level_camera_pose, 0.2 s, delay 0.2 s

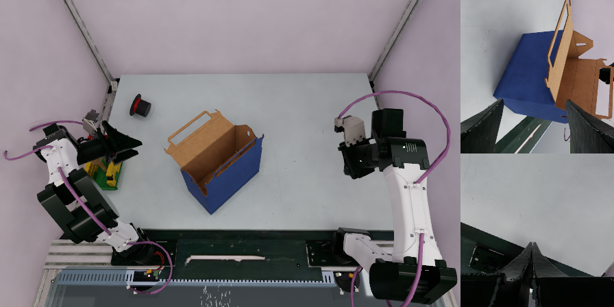R 313 737 358, -20 88 43, 91 0 42, 0. L -312 738 445, 73 33 60, 46 -88 -7, 68. Camera 941, -2 87 49, 100 3 0
R578684340480588543591500542000 L422684361573533560546412493068

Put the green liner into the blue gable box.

L409686361557560556574433496069
